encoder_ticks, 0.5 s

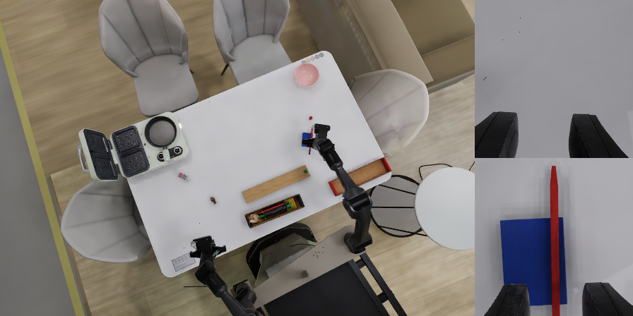R joints 1 124 -109 -12 60 38, 516 -327 71, 30 -18 -94, -53 -85 -1, 28. L joints 20 77 -56 -18 58 42, 286 341 159, 35 -11 -93, -27 -96 1, 25. Camera 401 135 1497, 13 -5 -99, -42 -91 -1
2054,3463,810,1907,2725,2484,28,2271,2921,1410,1841,2705,2526,25

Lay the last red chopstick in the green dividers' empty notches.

2045,3517,805,1903,2679,2485,20,2271,2921,1410,1841,2705,2526,26
